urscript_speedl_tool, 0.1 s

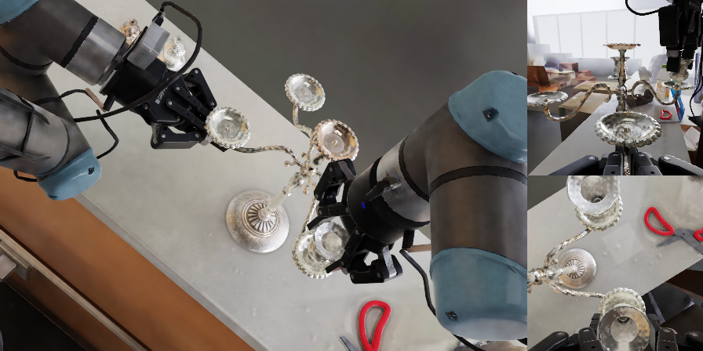R 315 609 252, 0 100 0, 39 0 -92, 51. L 203 681 412, 92 24 -31, -32 0 -95, 8. Camera 847, 32 83 45, 93 -36 0

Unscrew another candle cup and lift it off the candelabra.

speedl(in_tool([-0.001, 0.001, -0.008, -0.01, 0.00, -0.74]), a=5) # right
rq_move(225) # right
speedl(in_tool([0.000, 0.000, 0.000, 0.00, 0.00, 0.00]), a=5) # left
rq_move(255) # left
